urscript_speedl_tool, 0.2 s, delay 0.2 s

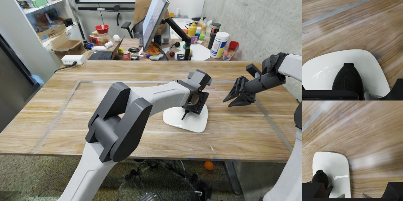R 341 451 408, -45 83 34, 77 55 -32, 32. L 179 500 416, 37 73 57, 84 0 -54, 59. Camera 542, -1 73 69, 100 1 0

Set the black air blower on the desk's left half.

speedl(in_tool([0.000, 0.000, 0.000, 0.00, 0.00, 0.00]), a=5) # right
rq_move(146) # right
speedl(in_tool([0.001, -0.003, -0.001, 0.04, 0.00, 0.00]), a=5) # left
rq_move(78) # left
